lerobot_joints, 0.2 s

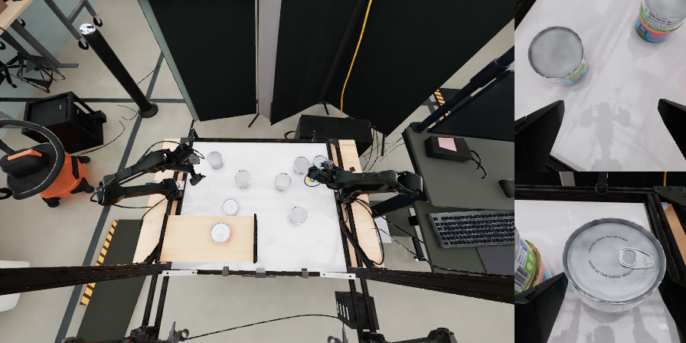R joints -17 53 12 -27 49 61, 170 -351 50, 79 1 -61, 2 -100 1, 79. L joints 31 42 43 -60 0 1, 94 297 151, 25 -43 -86, -87 -49 -1, 79. Camera -305 -3 1023, 41 1 -91, 2 -100 -1
{"right_j1.pos": -17.2, "right_j2.pos": 53.5, "right_j3.pos": 12.4, "right_j4.pos": -26.9, "right_j5.pos": 48.7, "right_j6.pos": 61.2, "right_grip.pos": 99, "left_j1.pos": 30.5, "left_j2.pos": 42.4, "left_j3.pos": 42.7, "left_j4.pos": -60.2, "left_j5.pos": 0.0, "left_j6.pos": 1.1, "left_grip.pos": 99}

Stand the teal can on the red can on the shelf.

{"right_j1.pos": -7.4, "right_j2.pos": 50.1, "right_j3.pos": 23.2, "right_j4.pos": -46.4, "right_j5.pos": 50.7, "right_j6.pos": 68.3, "right_grip.pos": 78, "left_j1.pos": 30.5, "left_j2.pos": 42.4, "left_j3.pos": 42.7, "left_j4.pos": -60.2, "left_j5.pos": 0.0, "left_j6.pos": 1.1, "left_grip.pos": 100}
